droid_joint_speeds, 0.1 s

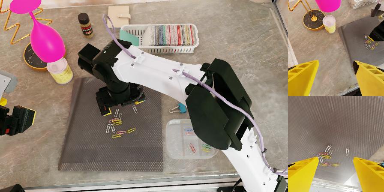R joints 51 131 111 -69 0 33, 278 45 54, 0 0 -100, 32 -95 0, 79. L joints 18 55 48 -55 22 34, 235 304 166, 52 -25 -82, -42 -91 1, 79. Camera -21 -11 703, 45 -1 -89, -5 -100 -1

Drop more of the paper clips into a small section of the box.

[0.00, -0.03, -0.44, 0.40, 0.00, 0.42, 0.08, 0.00, 0.00, 0.00, 0.00, 0.00, 0.00, 0.14]
